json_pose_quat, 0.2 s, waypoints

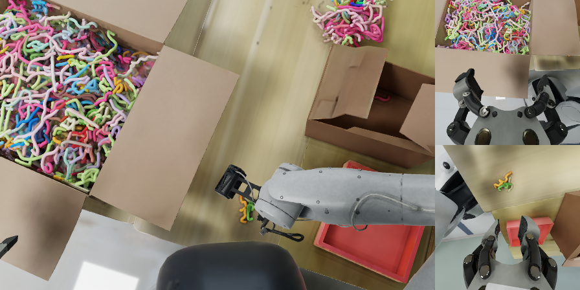R 290 -117 179, 4 2 -100, 85 -53 3, 40. L 247 455 331, 75 -29 -60, -35 -94 2, 121. Camera 186 4 1259, 22 -1 -98, -2 -100 0
{"right": {"position": [0.290, -0.117, 0.179], "rotation": [0.002, 0.875, 0.483, 0.023], "gripper": 0.040}, "left": {"position": [0.247, 0.455, 0.331], "rotation": [0.088, 0.880, -0.156, 0.439], "gripper": 0.121}}

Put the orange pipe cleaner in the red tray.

{"right": {"position": [0.281, -0.107, 0.148], "rotation": [0.002, 0.847, 0.531, 0.014]}}
